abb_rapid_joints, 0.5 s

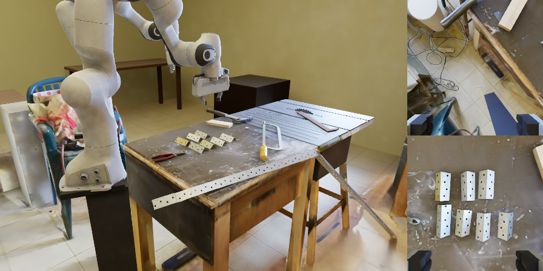R joints -26 9 49 -133 -12 139 -38, 478 -77 208, 2 -2 -100, 91 42 1, 76. L joints -2 -20 15 -147 7 128 68, 404 369 290, 0 0 -100, -28 -96 0, 77. Camera 42 -1251 521, 30 88 -36, 95 -32 0
T_ROB_R: MoveAbsJ [-25.6,8.7,49.0,-132.8,-12.1,138.7,-37.5], vmax, fine, tool0;
T_ROB_R: g_MoveTo 76.1;
T_ROB_L: MoveAbsJ [-2.5,-20.4,14.9,-147.4,6.5,127.6,68.4], vmax, fine, tool0;
T_ROB_L: g_MoveTo 76.7;

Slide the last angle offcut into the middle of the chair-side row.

T_ROB_R: MoveAbsJ [-26.1,9.2,49.7,-131.7,-10.3,136.9,-39.5], vmax, fine, tool0;
T_ROB_R: g_MoveTo 77.6;
T_ROB_L: g_MoveTo 77.9;
